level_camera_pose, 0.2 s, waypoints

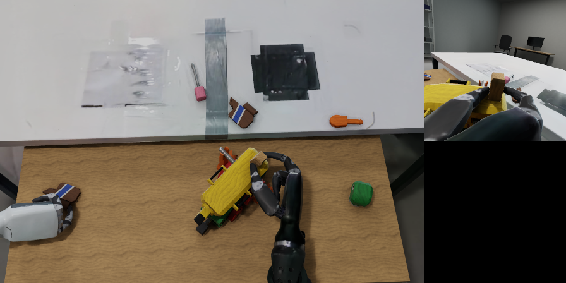R 88 821 338, -71 0 71, 70 -15 70, 20, tips 0 105 169, 1 144 186, -13 98 116, -31 103 119, -51 105 116. L -325 954 290, 19 83 52, 94 0 -35, 31, tips 36 90 174, 37 139 184, 37 94 119, 53 96 115, 70 102 112. Camera 905, 0 91 42, 100 0 0
R522705335429500571570485570020t500500500i500500500m500500500r500500500l500500500 L419738323519583552594500465031t500500500i500500500m500500500r500500500l500500500

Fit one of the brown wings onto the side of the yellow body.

R522705335429500571570485570000i500499500 L419736322518584552594500467000
